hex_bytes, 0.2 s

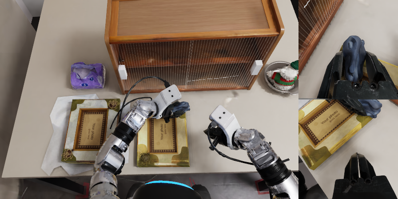R 137 788 275, -56 71 41, 60 1 80, 0. L 59 816 374, 75 59 28, 36 -2 -93, 35. Camera 860, -5 89 45, 100 6 0

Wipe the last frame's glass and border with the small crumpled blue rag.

800800800800800800FFF7E885F7DE8027FE7FCFFF
